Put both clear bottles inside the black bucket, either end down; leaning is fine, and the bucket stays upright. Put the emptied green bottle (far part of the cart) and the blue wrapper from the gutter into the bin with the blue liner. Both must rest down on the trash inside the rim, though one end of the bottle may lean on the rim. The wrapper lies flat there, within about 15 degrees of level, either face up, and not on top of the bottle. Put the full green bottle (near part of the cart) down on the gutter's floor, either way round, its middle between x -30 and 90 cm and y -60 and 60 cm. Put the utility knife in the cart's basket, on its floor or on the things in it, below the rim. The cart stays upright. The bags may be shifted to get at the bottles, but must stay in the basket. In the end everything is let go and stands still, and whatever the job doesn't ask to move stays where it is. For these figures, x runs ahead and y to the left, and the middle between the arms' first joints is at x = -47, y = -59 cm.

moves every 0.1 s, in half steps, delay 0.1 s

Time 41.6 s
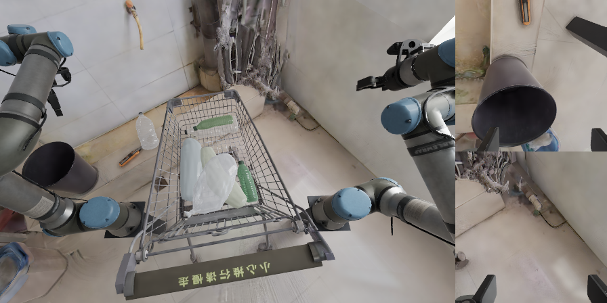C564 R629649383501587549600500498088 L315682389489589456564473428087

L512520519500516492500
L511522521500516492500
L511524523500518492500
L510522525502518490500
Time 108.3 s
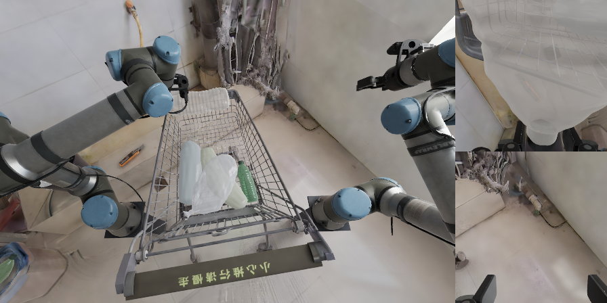C564 R629649383501587549600500498087 L424667381461592504519512403040

L422382433
L435414446
L459448465
L481476485
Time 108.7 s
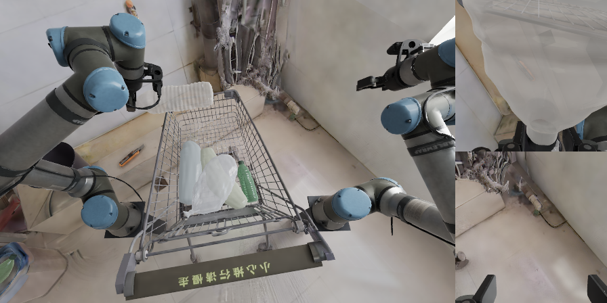C564 R629649383501587549600500498087 L411647369462592503518511402040

L497494495
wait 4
L495502503500496502490
L476504512498488510490
L450508524493478519490
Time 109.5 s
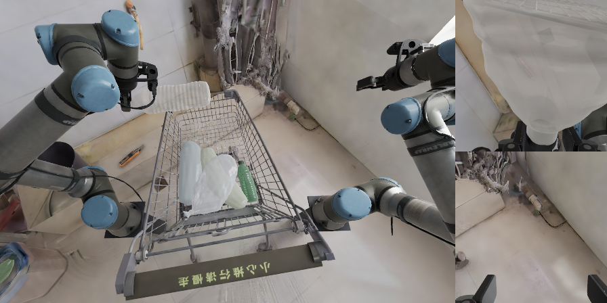C564 R629649383501587549600500498087 L409645368461592503520511403040

L421508535488466530490
L394510543482456539490
L369506545475446547490
L348504544470442552490
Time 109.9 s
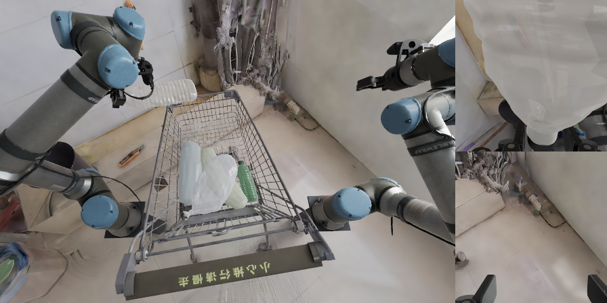C564 R629649383501587549600500498087 L394647374445582485539509408040

L329500537463438556490
L317496529456436557490
L308490523451436555490
L302486515445438552490
